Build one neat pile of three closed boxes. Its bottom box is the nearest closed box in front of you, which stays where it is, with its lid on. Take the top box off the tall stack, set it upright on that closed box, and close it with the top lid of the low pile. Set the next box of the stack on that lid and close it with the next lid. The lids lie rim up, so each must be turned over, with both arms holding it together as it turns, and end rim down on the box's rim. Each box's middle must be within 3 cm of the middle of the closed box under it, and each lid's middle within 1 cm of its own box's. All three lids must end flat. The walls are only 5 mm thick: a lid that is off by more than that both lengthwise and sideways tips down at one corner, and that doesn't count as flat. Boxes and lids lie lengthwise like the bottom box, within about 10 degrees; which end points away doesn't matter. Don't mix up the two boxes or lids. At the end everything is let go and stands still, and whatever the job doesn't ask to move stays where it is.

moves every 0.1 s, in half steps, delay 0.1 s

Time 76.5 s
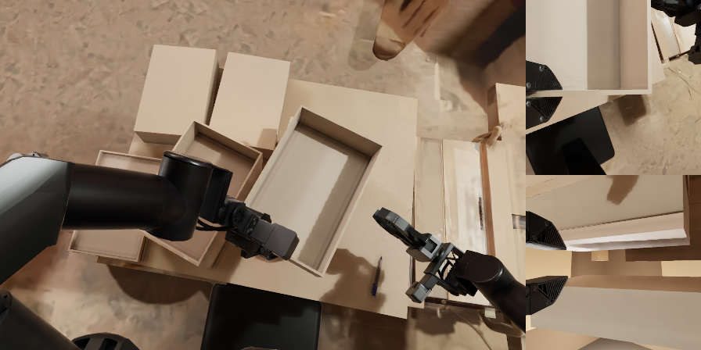C573 R578713287425500566500400500031e629640204 L509693260541588476451499413006e432569257

L496504498
L496502498
L496502498
L496502498
L507510509502498500495e503510510
L530532530502490500495e512536535
L557556552502482498495e520568562
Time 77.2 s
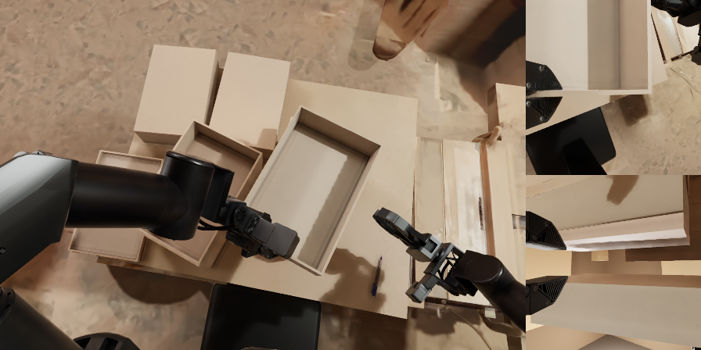C573 R578713287425500566500400500031e629640204 L510695262541588477453499412006e432571259

L568572555500476498495e525590572
L563572540496478500495e524592564
L545552521496486500495e517570543
L524524504498494498495e507534519
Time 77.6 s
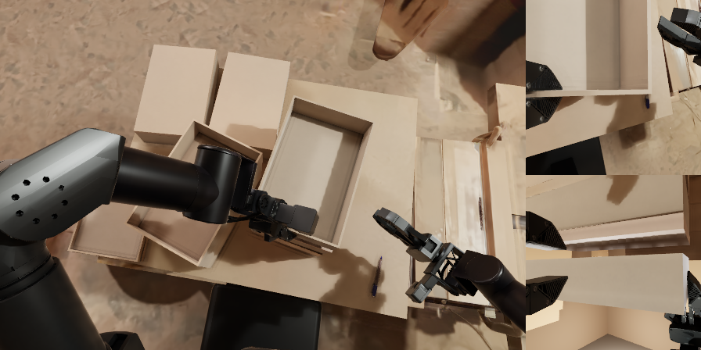C573 R578713287425500566500400500031e629640204 L521707273544589485466500406006e436585269

L508506499
hold
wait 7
L498506494
L497514488498502502495
